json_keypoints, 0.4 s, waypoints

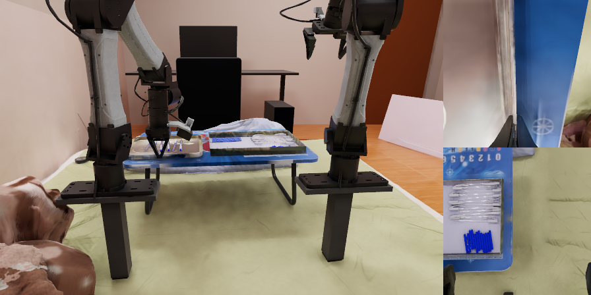R 275 -319 307, 45 -1 -89, -1 -100 0, 98. L 220 190 18, 0 3 -100, -100 -1 0, 2. Camera -620 75 295, 95 -8 -30, -9 -100 0
{"right": {"points": [220.5, -318.0, 413.9, 275.0, -259.6, 306.6, 274.3, -377.7, 307.0]}, "left": {"points": [220.4, 186.7, 138.1, 208.9, 190.1, 18.2, 231.2, 190.3, 18.1]}}

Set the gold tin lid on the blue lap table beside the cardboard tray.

{"right": {"points": [220.4, -317.9, 414.0, 275.0, -259.5, 306.7, 274.3, -377.7, 307.1]}, "left": {"points": [220.3, 185.5, 136.8, 208.7, 185.8, 16.9, 228.7, 185.9, 16.6]}}
